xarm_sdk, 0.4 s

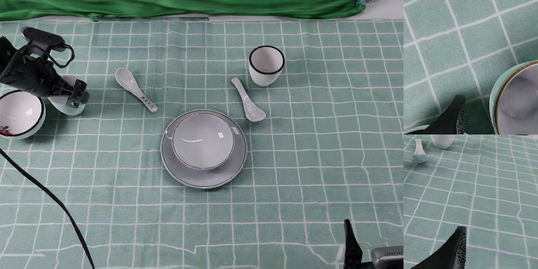R 171 -284 134, 93 5 -37, 12 -98 17, 99. L 448 301 74, 34 -14 -93, -34 -94 1, 98. Camera 22 1 761, 43 1 -90, 3 -100 0
right.set_servo_cartesian([171.2, -284.5, 133.8, 155.6, -65.8, 29.5])
right.set_gripper_position(850)
left.set_servo_cartesian([448.0, 300.6, 74.4, 179.1, -21.8, -19.8])
left.set_gripper_position(843)

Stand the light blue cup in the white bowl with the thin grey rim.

left.set_servo_cartesian([452.5, 296.0, 60.5, 179.4, -22.1, -20.4])
left.set_gripper_position(815)
